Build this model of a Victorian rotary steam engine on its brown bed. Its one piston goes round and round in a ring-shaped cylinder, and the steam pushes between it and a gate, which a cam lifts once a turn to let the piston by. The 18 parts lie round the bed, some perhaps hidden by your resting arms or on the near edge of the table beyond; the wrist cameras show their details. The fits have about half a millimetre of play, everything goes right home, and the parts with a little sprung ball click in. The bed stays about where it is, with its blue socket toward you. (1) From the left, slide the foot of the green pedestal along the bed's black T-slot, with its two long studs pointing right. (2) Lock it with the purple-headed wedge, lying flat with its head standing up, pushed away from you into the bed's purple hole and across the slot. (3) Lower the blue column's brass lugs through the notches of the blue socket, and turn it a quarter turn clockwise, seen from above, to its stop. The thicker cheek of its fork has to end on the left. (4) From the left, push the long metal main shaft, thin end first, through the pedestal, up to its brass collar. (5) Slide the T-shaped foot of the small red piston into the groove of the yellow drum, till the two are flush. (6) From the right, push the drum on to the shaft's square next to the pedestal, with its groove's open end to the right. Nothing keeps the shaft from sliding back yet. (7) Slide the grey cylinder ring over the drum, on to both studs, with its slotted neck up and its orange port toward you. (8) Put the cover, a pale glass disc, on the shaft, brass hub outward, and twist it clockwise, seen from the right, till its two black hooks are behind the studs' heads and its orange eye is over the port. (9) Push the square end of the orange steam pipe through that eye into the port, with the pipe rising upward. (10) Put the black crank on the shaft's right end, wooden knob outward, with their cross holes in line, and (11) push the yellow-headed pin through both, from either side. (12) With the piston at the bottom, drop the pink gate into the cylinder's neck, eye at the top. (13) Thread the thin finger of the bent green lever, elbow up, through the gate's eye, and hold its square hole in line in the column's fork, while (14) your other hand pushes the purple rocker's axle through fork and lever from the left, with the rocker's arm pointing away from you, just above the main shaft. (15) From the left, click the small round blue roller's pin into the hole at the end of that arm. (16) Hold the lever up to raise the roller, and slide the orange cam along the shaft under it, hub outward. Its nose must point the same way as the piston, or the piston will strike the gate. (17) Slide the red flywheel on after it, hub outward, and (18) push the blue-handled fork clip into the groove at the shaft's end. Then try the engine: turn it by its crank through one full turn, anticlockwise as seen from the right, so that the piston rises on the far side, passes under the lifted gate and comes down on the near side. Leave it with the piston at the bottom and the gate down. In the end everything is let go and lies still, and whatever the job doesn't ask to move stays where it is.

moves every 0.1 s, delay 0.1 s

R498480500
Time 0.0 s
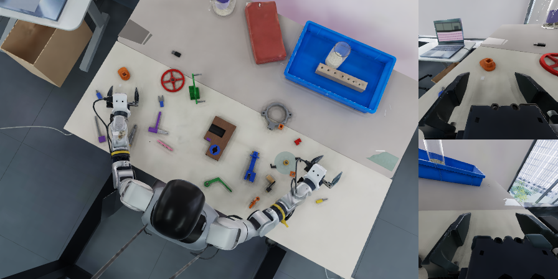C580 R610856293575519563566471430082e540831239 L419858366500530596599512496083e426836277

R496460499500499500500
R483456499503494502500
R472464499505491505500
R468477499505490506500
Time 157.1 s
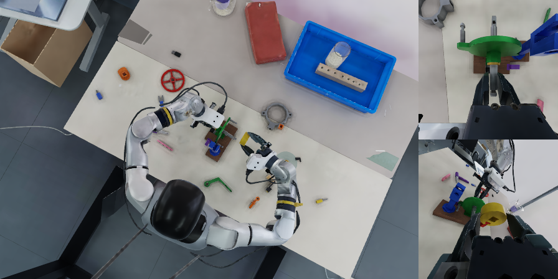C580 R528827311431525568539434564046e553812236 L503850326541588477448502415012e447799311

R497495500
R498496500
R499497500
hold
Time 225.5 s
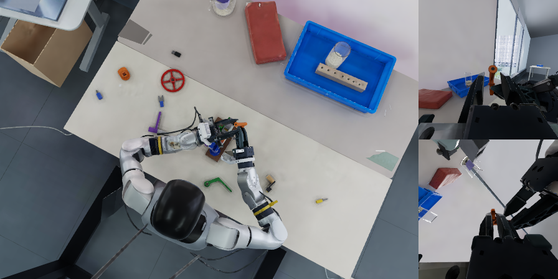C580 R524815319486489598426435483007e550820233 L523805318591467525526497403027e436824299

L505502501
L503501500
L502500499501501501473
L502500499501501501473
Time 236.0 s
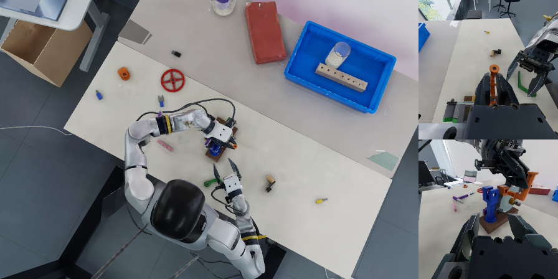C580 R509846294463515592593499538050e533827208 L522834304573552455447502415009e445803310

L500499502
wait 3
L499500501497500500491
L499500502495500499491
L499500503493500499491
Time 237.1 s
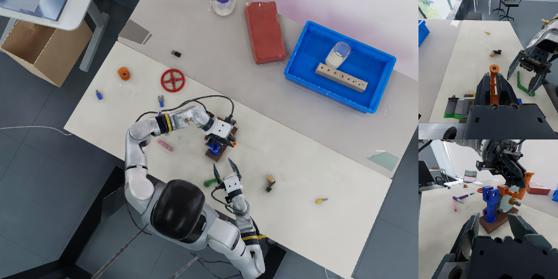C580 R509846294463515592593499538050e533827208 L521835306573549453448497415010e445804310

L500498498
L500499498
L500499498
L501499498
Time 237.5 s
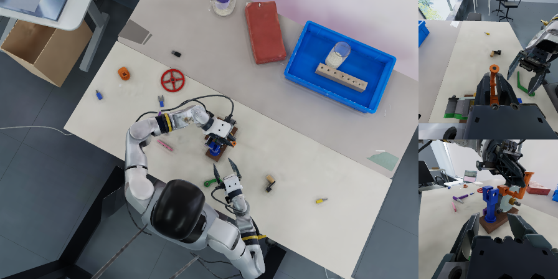C580 R509846294463515592593499538050e533827208 L521835306574548452447496415010e445804310

hold
hold
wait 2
L498500500502500500491
L496500501503500500491
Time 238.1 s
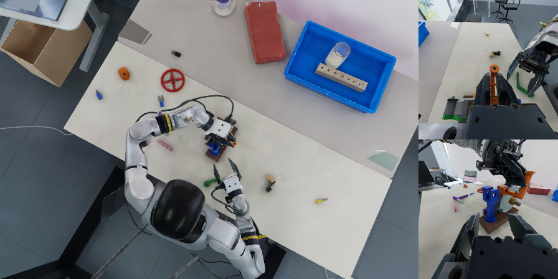C580 R509846294463515592593499538050e533827208 L521834306574547452447496415010e445804310

L495500502503500500491
L495501503
L495502504
L495502504
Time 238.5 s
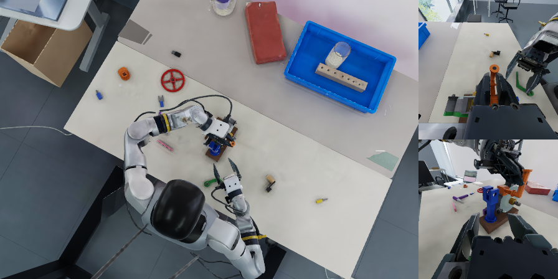C580 R509846294463515592593499538050e533827208 L520834306574547452447497415010e444804310

L496501504
L497501503
L498501502
L498501502
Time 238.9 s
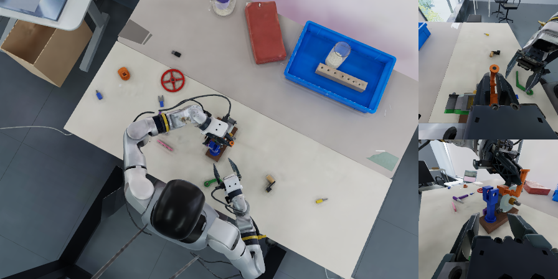C580 R509846294463515592593499538050e533827208 L519834306574547453447497415010e443804310

L499501502
L499501502
L499501502
hold
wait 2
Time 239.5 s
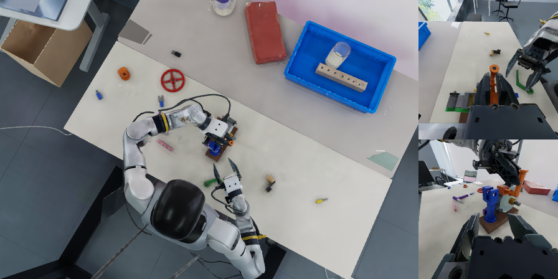C580 R509846294463515592593499538050e533827208 L519834307574548453447498415010e442804310

hold
L498500502
L495500503501500499491
L494500504
L493501504
L494501503
L495501503
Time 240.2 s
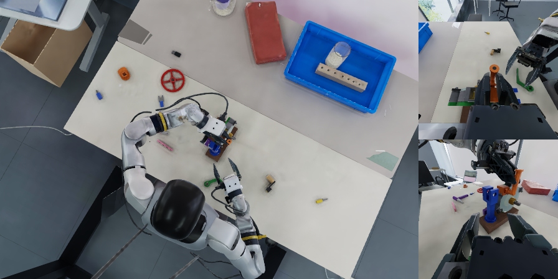C580 R509846294463515592593499538050e533827208 L517834308574548453447499415010e441804309

L497501502
L498501502
L498502503500499501491
L498502502
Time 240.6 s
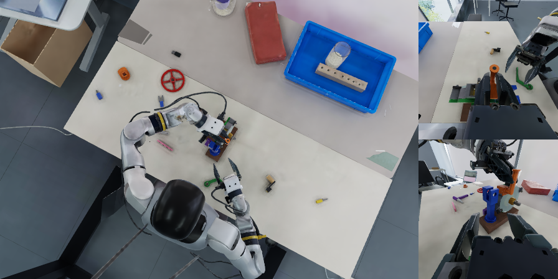C580 R509846294463515592593499538050e533827208 L516834308574548453447499415010e441804309

L498502502
L499502502
L499502502
L499502502
L499502501
L499502501
L499502501
L499502501
L499502501
L499502501
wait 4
R513502493499505501487 L499501500500500501514
R526504485497509501487 L499501500500500501508
R537504481496513501492 L500500500500500500505
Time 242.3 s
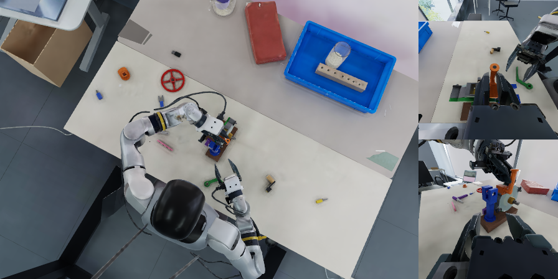C580 R511846292465516592593500536042e533826207 L515835309574549454448499415015e440804309

R528502488497509501500 L503496497
R529501489497511501500 L503496497
R533504485496514501500 L502497498
R533506483495515501500 L502497498
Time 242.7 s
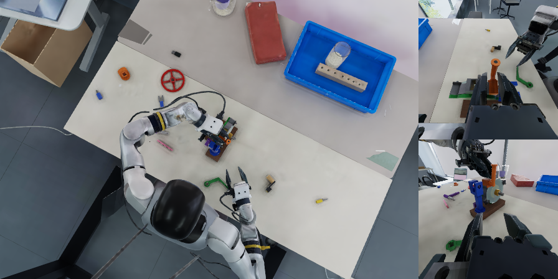C580 R520848286476520595597503524037e533821201 L515835309574549454448498415017e440804309

R535505484495517501500 L494494503501501499500
R538506483494518501500 L486491509502500498500
R530505487495514501500 L486491508
R529504487495515501500 L485491508502501498500
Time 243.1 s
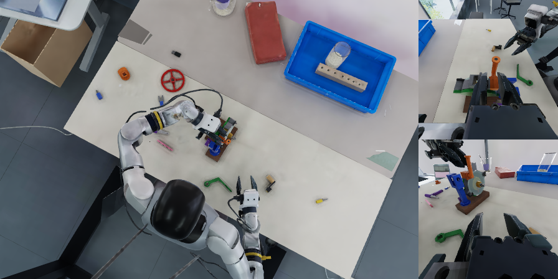C580 R532850280495527596600506503037e530816196 L512833312575549456449501414017e437803309

R531507484493519501500 L483490509502501499500
R533510481491522502500 L474496517509499496517
R532508484492522502500 L470503521516497493517
R528508486492522502500 L472508519521497492510
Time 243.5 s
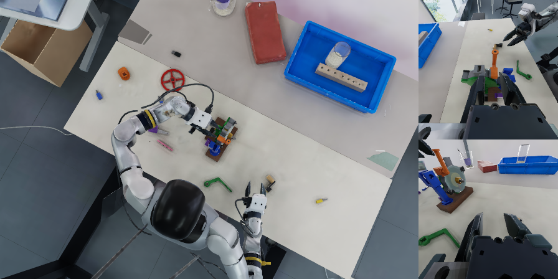C580 R542853275516536592598507480037e528813194 L503833317578550462451510413033e432802307

R525509486491523502500 L478506516522498491500
R521510487490523502500 L483506513522498491500
R518510488490523502500 L484507513522497491500
R513510490490522502500 L487507511523497491500
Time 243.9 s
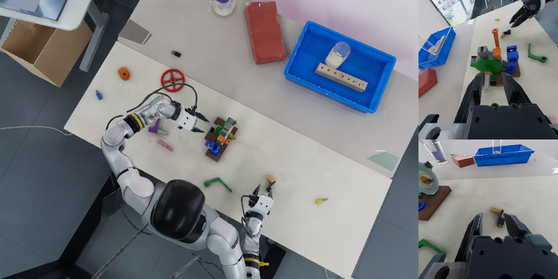C580 R549855271537544582590506457037e527814193 L497835322583550476456533416033e425803304

R510510492491522503500 L488507511522497491500
R501511495490522503500 L490507509522497491500
R496511498490522503500e500524516 L490507509522497491500
R493509498492513502500e502515512 L491508509522496492500
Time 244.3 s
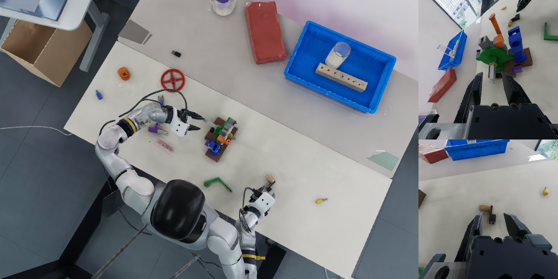C580 R552857269556552565574503433037e526819195 L493838325589545492464558427033e420804301

R495506497495505501500 L493508509522496492500
R498504496497502501500 L495509507522496492500
R499502498 L496509506522496492500
L499510504522496492500
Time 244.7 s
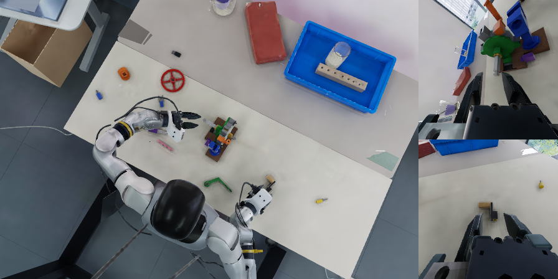C580 R551859269560556557569501427037e526823198 L491841328593536508475578443033e418807298

L501509503522496492500
L504510501522496493500
L505509500522496493500
L508509498522496493500
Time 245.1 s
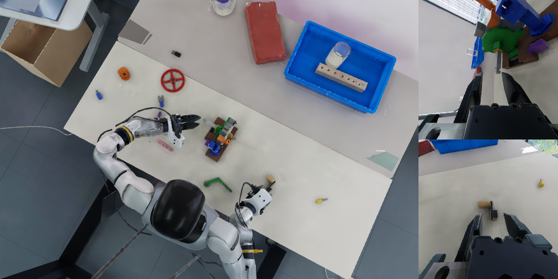C580 R551859269560556557568501427037e526823198 L492844328595521521487593467033e418812296

L510509497520496493500
Re505497500 L508506496515497495500
Re506497500 L506505497511498497500
L505504497509498498500
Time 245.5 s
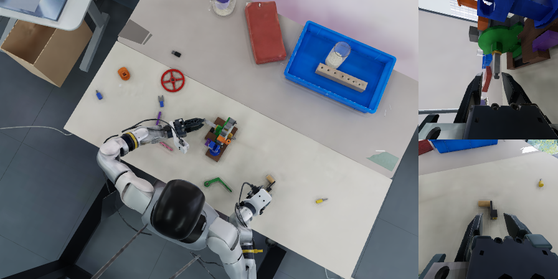C580 R551859269560556557569500427037e527822198 L495846328596509528495599485033e419817295

L507505495508498498500
L506506494507498498500
L506506494507499498500
L505506494506499499500
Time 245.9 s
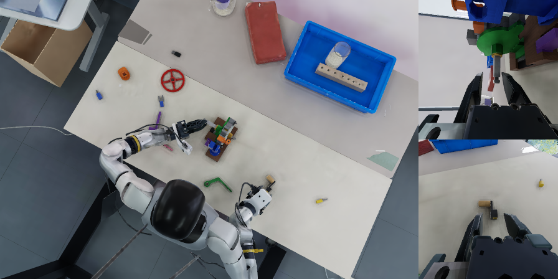C580 R551859269560556557568500427037e527822198 L497846327595503531499600493033e420819294

L502506496503500500500
L499506497
L499505497
L500504496
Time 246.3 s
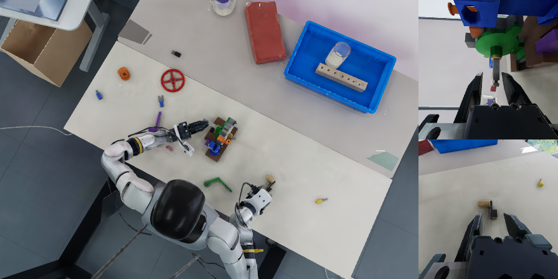C580 R551859269560556557568500427037e527822198 L498847327595500532500600498033e421821293

L500504496
L500504497
L500503497
L500502498
hold
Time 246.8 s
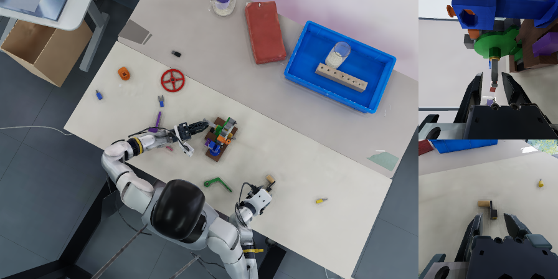C580 R551859269560556557568500427037e528822199 L498848326595501531500600497033e422821293

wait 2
R504506501499501499500 L504502500502500500500
R506510503498502499500 L508503500504500500500
R507513503497503499500 L510504501505500500500
R504509501497502499500 L506502503504500500500
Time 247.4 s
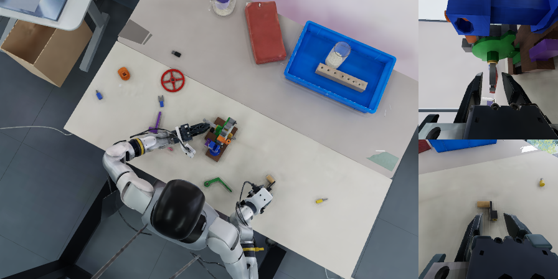C580 R552862270562556555567499426037e528824200 L501849325595500530500600499033e423822293

R503509500 L505500504
R503507501 L505499504
R504508502 L507499504
R504507503 L506500504
